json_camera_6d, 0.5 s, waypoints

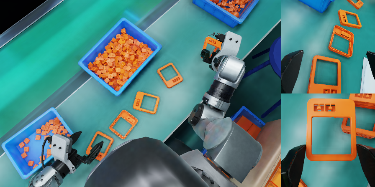R 243 -127 766, -1 -36 93, 92 35 15, 63. L -152 137 674, 52 -54 66, 85 26 -46, 81. Camera 776, 0 -29 -96
{"right": {"position": [0.243, -0.127, 0.766], "rotation": [0.382, -0.864, -0.329, 0.924, 0.354, 0.146], "gripper": 0.063}, "left": {"position": [-0.152, 0.137, 0.674], "rotation": [-0.079, -0.797, -0.598, 0.849, 0.261, -0.460], "gripper": 0.081}}

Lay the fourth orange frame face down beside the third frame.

{"right": {"position": [0.094, -0.093, 0.705], "rotation": [0.184, -0.891, -0.415, 0.607, -0.229, 0.761], "gripper": 0.052}, "left": {"position": [-0.163, 0.030, 0.614], "rotation": [-0.841, -0.443, -0.310, 0.278, 0.136, -0.951], "gripper": 0.082}}
